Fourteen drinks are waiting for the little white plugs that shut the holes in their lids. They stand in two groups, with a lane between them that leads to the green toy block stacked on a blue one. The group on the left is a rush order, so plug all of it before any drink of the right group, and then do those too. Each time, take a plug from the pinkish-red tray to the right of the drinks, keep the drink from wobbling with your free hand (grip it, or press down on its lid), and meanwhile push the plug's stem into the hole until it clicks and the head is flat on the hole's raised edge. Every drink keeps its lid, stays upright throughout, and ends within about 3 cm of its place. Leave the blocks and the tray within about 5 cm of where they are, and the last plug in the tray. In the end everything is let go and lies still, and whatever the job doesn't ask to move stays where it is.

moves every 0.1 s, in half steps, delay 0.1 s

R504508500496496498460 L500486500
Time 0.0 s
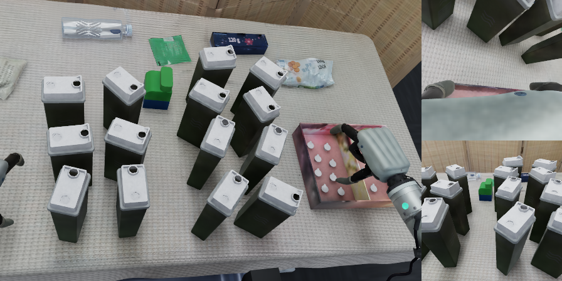C556 R618668356448582524479460589096e665592288 L458682324540589524499474597094e433593257

R508516497492492497460 L502470498
R520534497483480491460 L509440487490504495500
R528548496477472488474 L516418477481508489500
R542562497472464478491 L526402464471512488500
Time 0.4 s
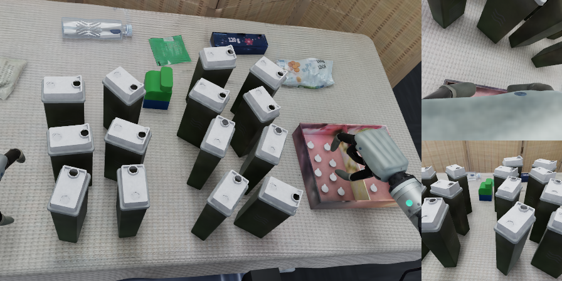C556 R620673355447584512470468590034e664589291 L459673323543588519499479598094e434582258

R542570495468458476500 L535400451463514487500
R542570497472460474500 L544400443457516487500
R538568499478464475500 L552406436451518487500
R520554497487478485500 L550436442453518491500
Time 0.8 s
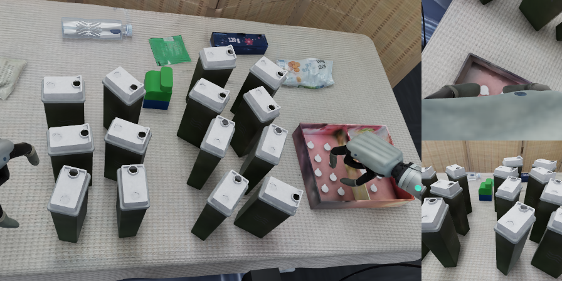C556 R628686355460590481444493583029e659586300 L469652312557581490508507599094e442552260

R508540497495488490500 L545466449458518497500
R500520496496496496500 L532492464470512498500
R500508500 L517508481484508503500
R498500500 L505510490492502503500
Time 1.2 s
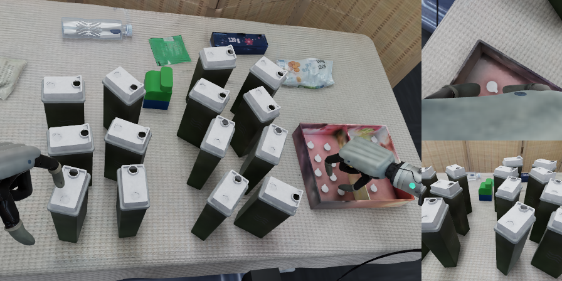C556 R630693354468591474438500578029e656590304 L478646304559572464518532593094e453538260

L502504496
hold
hold
hold
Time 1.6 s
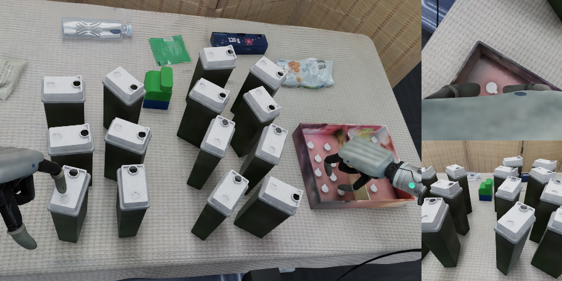C556 R630693354467591473438501578029e656591304 L479647303558572462518534592094e453538260

R502512500 L500506500
R502524500 L500512500
R498542498 L500520500
R496552496 L500524500
R496550494 L500524500
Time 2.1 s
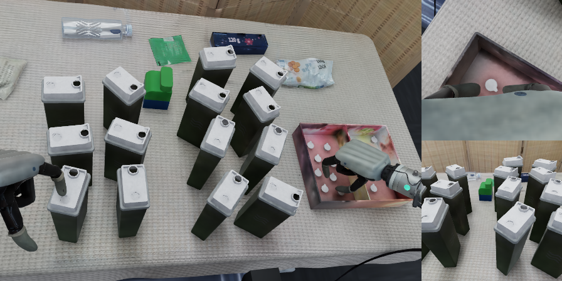C556 R631698355468591474438501578028e655596304 L478650303558572462518534592094e452540261

R496546494 L500520500
R496534496 L500516502
R496526496 L498514502
R498516498 L498512500
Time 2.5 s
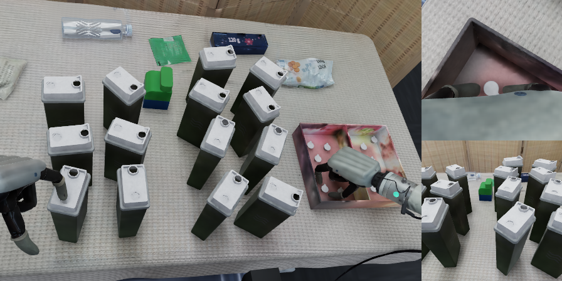C556 R630706355468591474438501578028e653605303 L479653303558572462518534592094e449543263

R498512496 L496510498
R498508494 L496506500
R498506494 L496506500
R497506492 L496506498
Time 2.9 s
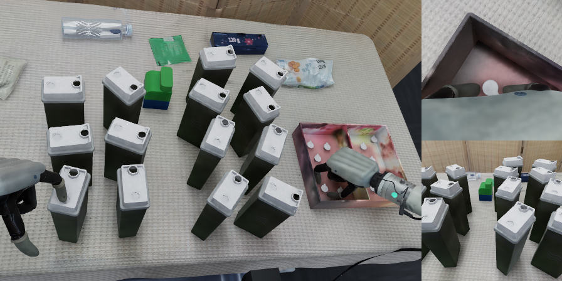C556 R630707355468591474438500578028e653607303 L478655303558572462518534592094e448544264

R497506492 L496504498
R497506492 L496504498
R498506494 L496504498
R498506494 L496504498
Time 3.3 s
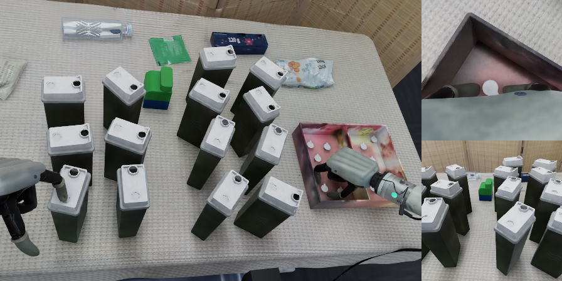C556 R630707355468591474438500578028e653607303 L479655303558572463518533593094e448544264

R497506492 L496504498
R498506494 L496504498
R498506494 L496504498
R498500494 L496504498
R498494494 L496504498
R500496494500498500491 L496504498
R500496500500498502491 L496504498
R500498502500500502485 L496504498
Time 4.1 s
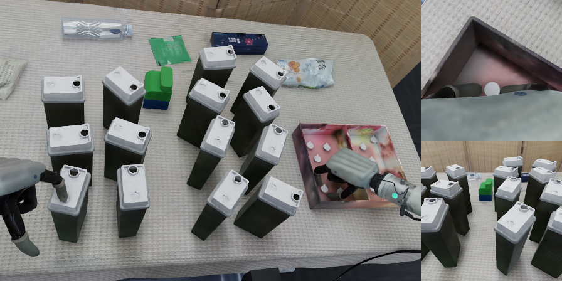C556 R630706354468591473437501578022e653606303 L479655303558572463518533593094e448544264

R498500500500500500487 L496504498
R498500500500500500490 L496504498
R498500500500500500494 L496504498
R500500500500500500494 L496504498
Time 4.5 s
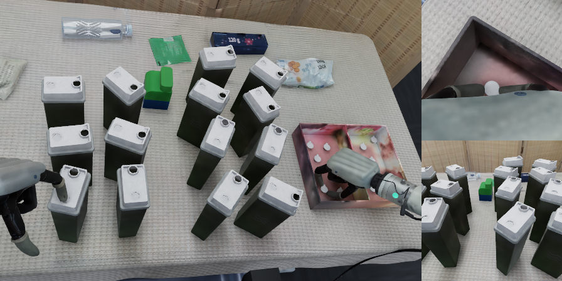C556 R630706354467591473437500578016e653606303 L479655303558572463518533593094e448544264

R500490500500500500494 L496504498
R500482500 L496504498
R500456504 L496504498
R500436504 L496504498
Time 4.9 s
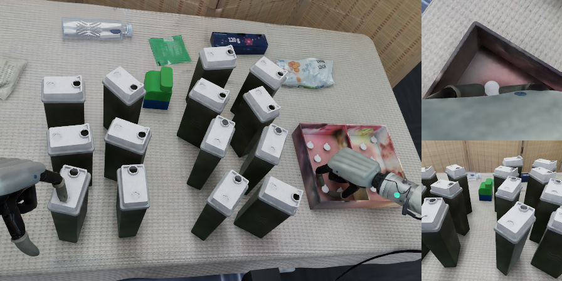C556 R630704354468591472437501578016e654602303 L479655303558572463518533593094e448544264

R502430506 L496504498
R504434506 L496504498
R502460504 L496504498
R502486504 L496504498
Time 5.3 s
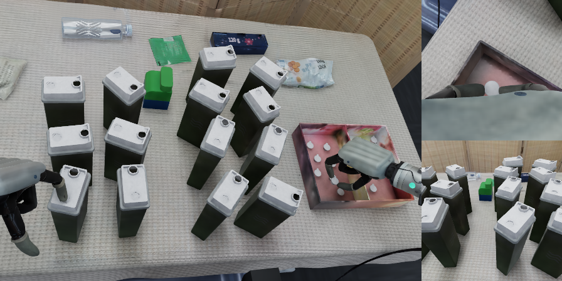C556 R630692354467591473437501578016e656590304 L479655303558572463518533593094e448544264

L496504498
L496504498
L496504498
L496504498
L496504498
L496504498
R498486500 L496504498
R494472498 L496504498
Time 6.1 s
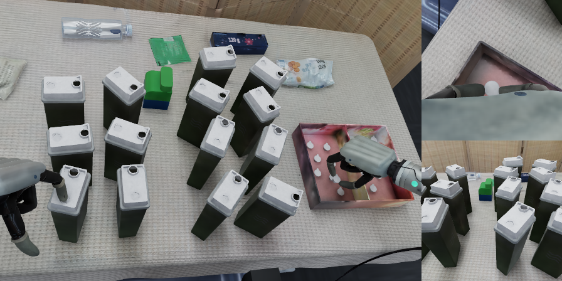C556 R630691354467591473437501578016e656588305 L479655303558572463518533593094e448544264

R477444494502494500490 L496504498
R459424487502490502490 L496504498
R436408480500486502490 L496504498
R422404473500484502490 L496504498
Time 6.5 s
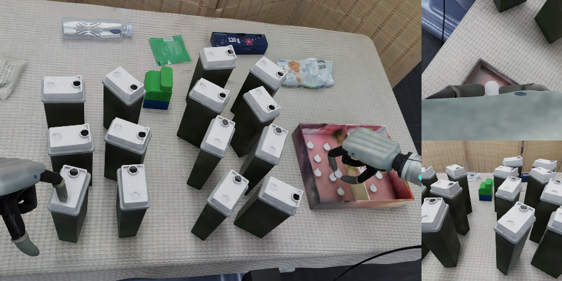C556 R623679352468591472433500575016e655576304 L479655303558572463518533593094e448544264

R408406472502480502490 L496504498
R404412471500480502490 L496504498
R396420471500480502490 L496504498
R394426471500480502490 L496504498
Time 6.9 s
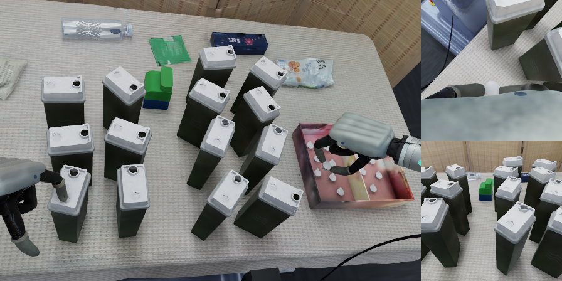C556 R604661346471590468424499565016e650558303 L479655303558572463518533592094e448544264

R386436474500480502490 L496504498
R382444476502480500490 L496504498
R376456475500480500490 L496504498
R372464475500482500490 L496504498
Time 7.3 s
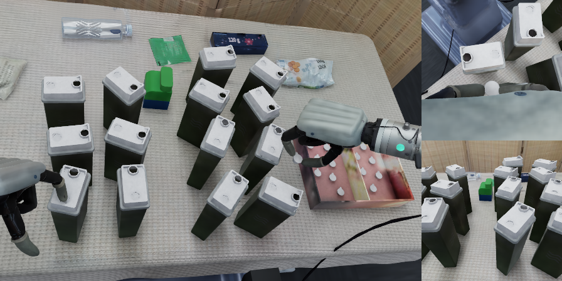C556 R584649341475590465416498555016e644548302 L479655303558572463518533592094e448544264

R370472475500482500490 L496504498
R366480471498482500490 L496504498
R366488473498482500490 L496504498
R364490471496484500490 L496504498
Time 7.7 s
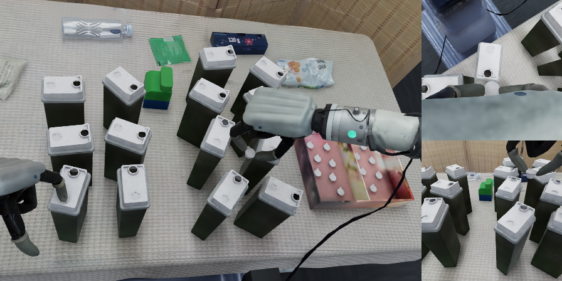C556 R555643337481591463409498542016e634546309 L479655303558572463518533592094e448544264

R364496471496486500490 L496504498
R362498472496486500490 L496504498
R366504473498486498490 L496504498
R368508475500486498490 L496504498
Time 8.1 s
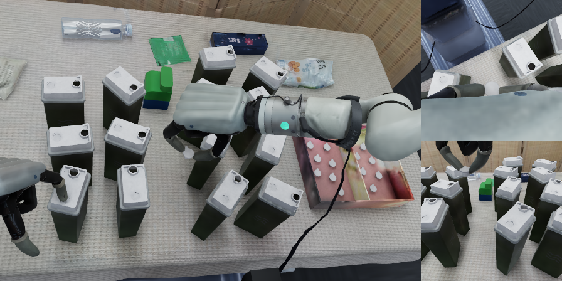C556 R527642333485590460406499533016e614548318 L479655303558572463518533592094e448544264

R368514475500486498490 L496504498
R370518477500486498490 L496504498
R374524477500488498490 L496504498
R380530478500488498490 L496504498
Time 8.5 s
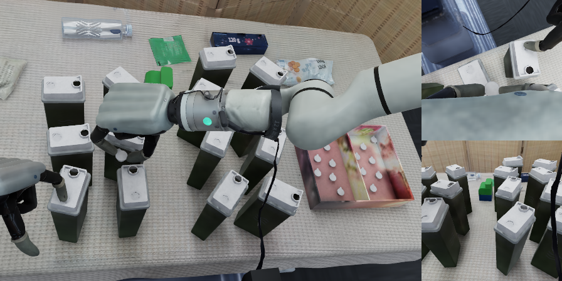C556 R500644329489591459403499525016e592552320 L479655303558572463518533592094e448544264

R419540482500492498490 L496504498
R451546487500494500490 L496504498
R481540493 L496504498
R496528496 L496504498
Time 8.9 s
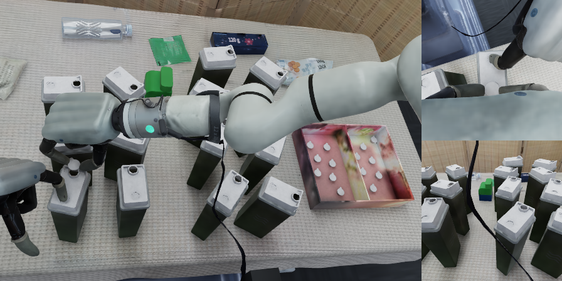C556 R485652326492591459402500519016e579562321 L479655303558572462518533592094e448544264

R500518500 L496504498
R500516502 L496504498
R500516500 L496504498
R502514500 L496504498
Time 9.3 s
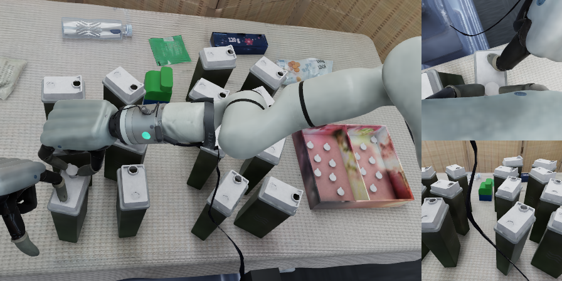C556 R484655326492591459402500519016e578565321 L479655303558572462518533592094e448544264

R502514500 L496504498
R502516496 L496504498
R505518492 L496504498
R508514495 L496504498
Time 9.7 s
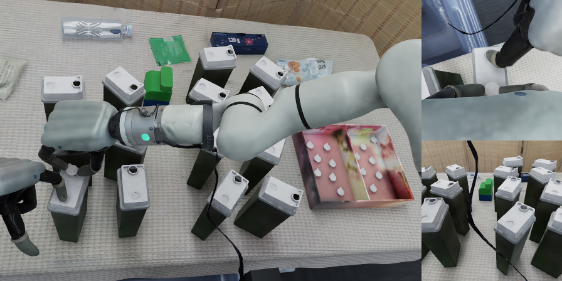C556 R484657327491591459402499519016e577566322 L478655303558572463518533593094e448544264

R508514493 L496504498
R506510494 L496504498
R504508494 L496504498
R504508494 L496504498
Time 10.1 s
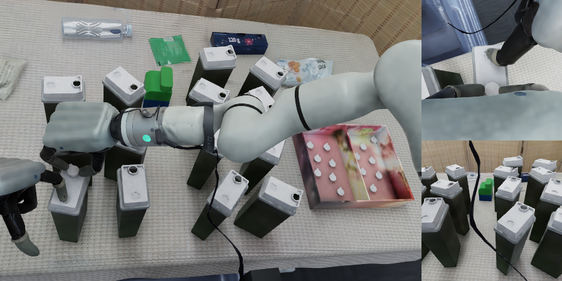C556 R484658327491591459402499520016e577567322 L479655303558572462518533592094e448544264

R504508494 L496504498
R504508494 L496504498
R503508492 L496504498
R504508494 L496504498
R502504496498500498525 L496504498
R502498500498500498525 L496504498
R502498498500500498514 L496504498
R504502498500500498505 L494504498
R504494498 L494504498
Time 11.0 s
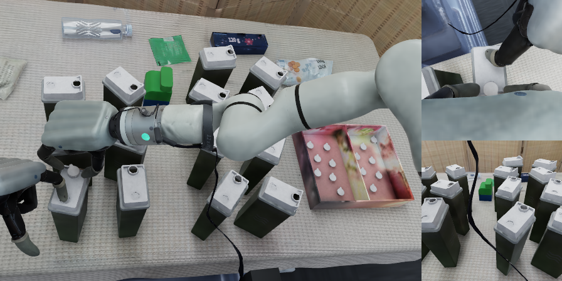C556 R484657327491591459402499520031e577566322 L479655303558572462519533592094e448544264

R504488498 L494504498
R520470505 L494504498
R537454507502502500500 L494504498
R580454522506508500500e554432492 L498498500
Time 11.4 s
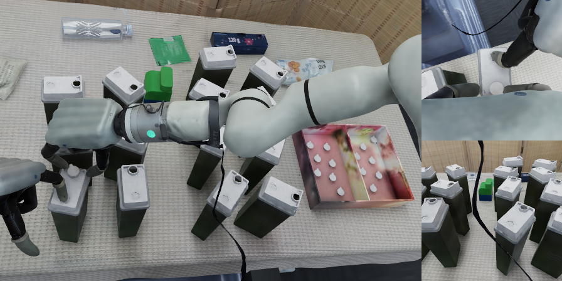C556 R487653327492591459402500519031e581563322 L479655303559572462519533592094e448544264

R612462528508510499500 L500492500
R633474535508512499500 L496470506
R637476537510512499500 L497450512498502500500
R639482536510514499500 L483448545496510502500
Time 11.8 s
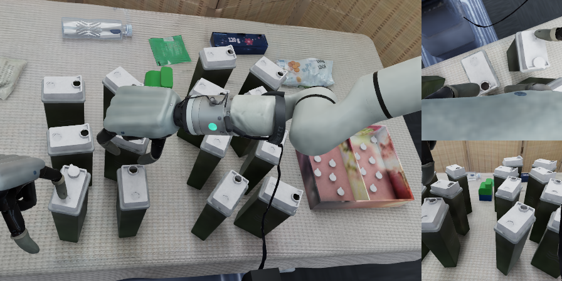C556 R510646332490593465403499525031e596551320 L479651303559571462518535592094e451542264

R639484534510514499500 L473452574492514505500
R641490534510514499500 L465464597490520507500
R639492536510512499500 L463474605488522507500
R641498536510514497500 L465494599489520509500
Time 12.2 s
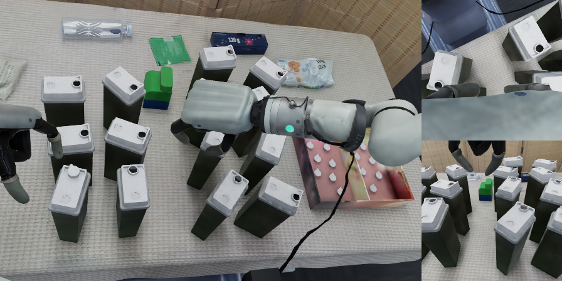C556 R538644339488595473406498533031e617546316 L473641319555568452524542587094e454541270

R641502538510514497500 L472510586489520509500
R639508538510514497500 L482520553490512505500
R641514540512514495500 L490524531496508502500
R639522540510514493500 L495516510
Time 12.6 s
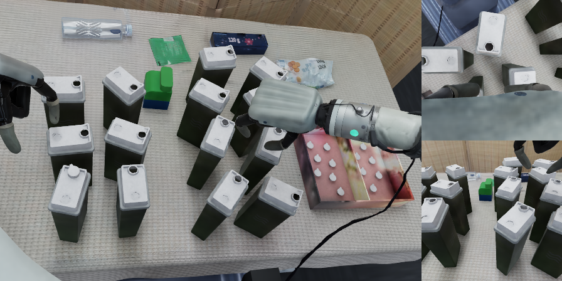C556 R566645346487597480409497542031e635545308 L469643334547567442531549582094e455550286

R639528540510514493500 L498506502
R635538541510514493500
R629546541510514493500
R621560540508514493500
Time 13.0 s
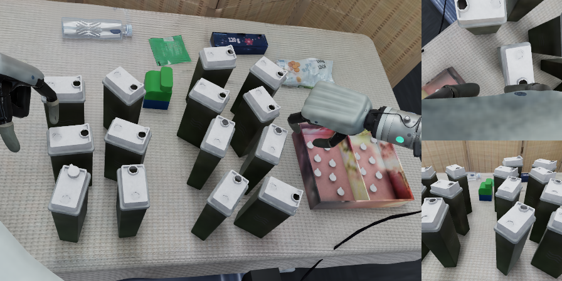C556 R594651355490599489414497550031e642549304 L468644335547566441532549581094e455552288

R617568540508514493500
R611578538508514493500
R607584539508514493500e537588509
R599592537506512494500
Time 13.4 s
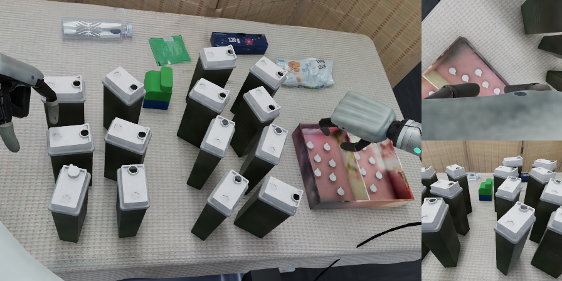C556 R618665364495600496419498559031e649563308 L468644335547566441532550581094e455552288

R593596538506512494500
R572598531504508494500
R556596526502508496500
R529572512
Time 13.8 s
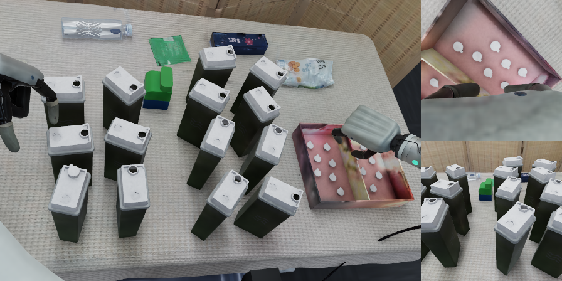C556 R636684372500600500424500565031e653583309 L468644335547566441532550581094e455552288

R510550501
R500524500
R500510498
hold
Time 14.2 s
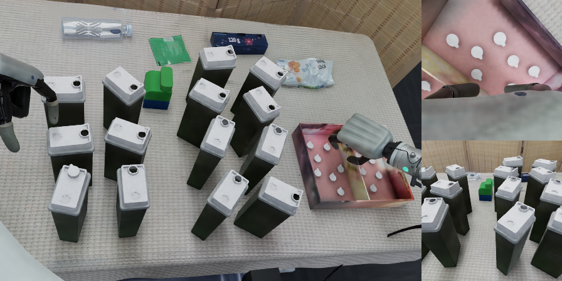C556 R639692374500600500425500566031e652594309 L468644335547566441532550581094e455552288

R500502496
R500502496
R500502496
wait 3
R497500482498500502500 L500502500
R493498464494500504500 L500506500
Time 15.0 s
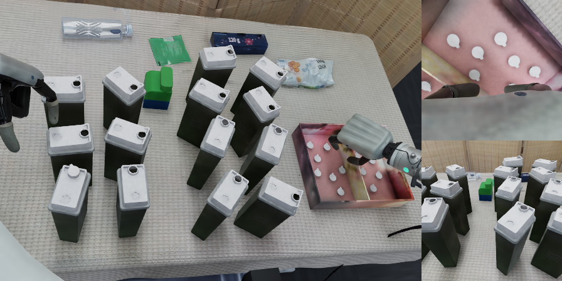C556 R638692373500600499425500566031e652594308 L468644335547566441532550581094e455552288

R495502452492500507500 L500512500
R494506448490500507500 L500516500
R498516468494500504500 L502518500
R502520494 L504518500
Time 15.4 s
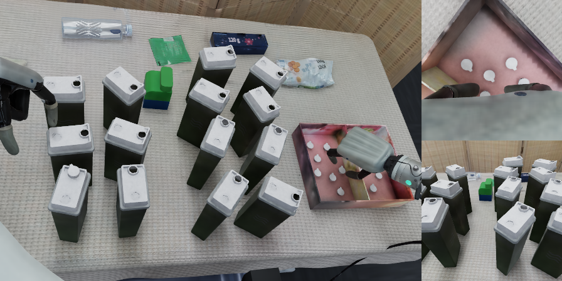C556 R637694363495600494424500566031e654593307 L468647335546566441531550581094e454553288

R500532502 L504518502
R498540500 L502516502
R500540500 L502514500
R500538500 L500512502
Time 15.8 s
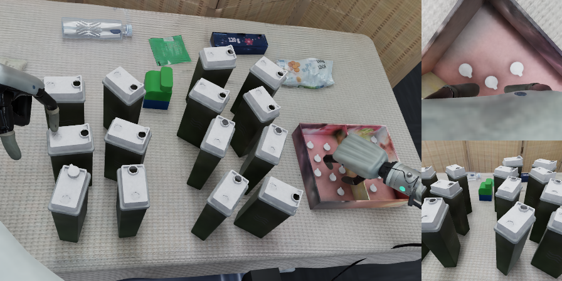C556 R637700363495600494425500566031e653600306 L468650335546566441532550581094e454555289

R500528502 L502508502
R498520500
R500512502
R500508500
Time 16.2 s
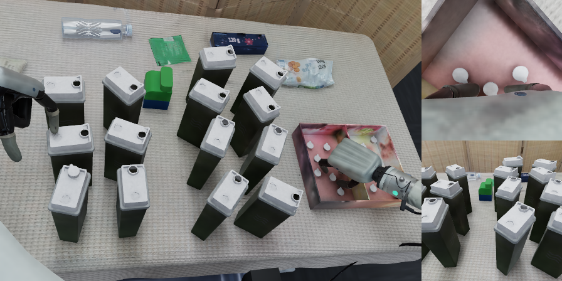C556 R637706363495600494425500566032e652606305 L468651335546566441532550581094e453555289

R500502500500500500491
R500500500500500500491
R502500502500500500482
R502500502500500500483
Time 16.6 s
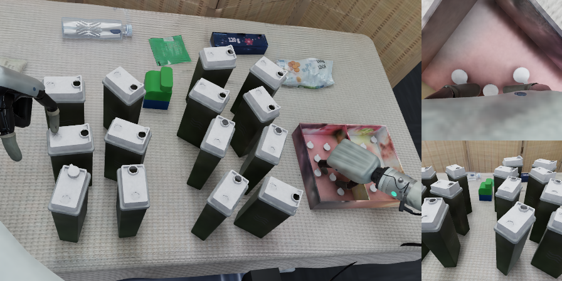C556 R637706363494600494425500566023e651607304 L468652335546566441532550581094e453556289

R502500500500500498489
R500500500500500500489
R502498502500502500494
R500500502500500500494
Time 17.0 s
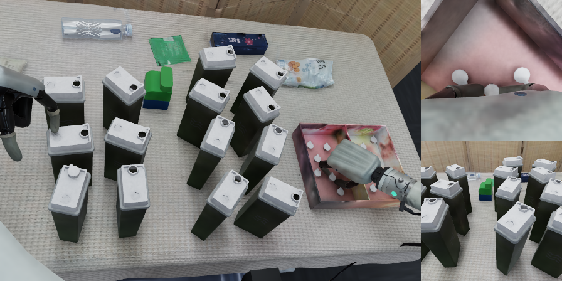C556 R637706363495600494425500566017e651607304 L468652335546566441532550581094e453556289

R500490500500500500494 L500502500
R500482502 L500506500
R500456502 L498506498
R502436506 L496506498
